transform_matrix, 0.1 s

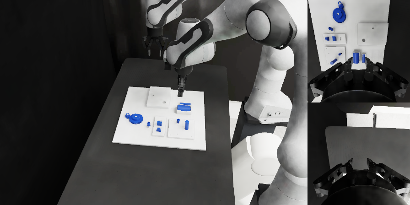R 529 -491 132, 0 0 -100, -100 -4 0, 48. L 372 -204 119, 4 -1 -100, 4 -100 1, 41. Camera 345 798 880, 11 -76 -64, -99 -15 0
right matrix: 0.036 -0.999 -0.002 0.529 -0.999 -0.036 0.002 -0.491 -0.002 0.002 -1.000 0.132; gripper: 0.048
left matrix: 0.998 0.036 0.045 0.372 0.037 -0.999 -0.012 -0.204 0.044 0.014 -0.999 0.119; gripper: 0.041

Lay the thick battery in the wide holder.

left matrix: 0.999 0.035 0.001 0.352 0.035 -0.999 -0.001 -0.191 0.001 0.001 -1.000 0.154
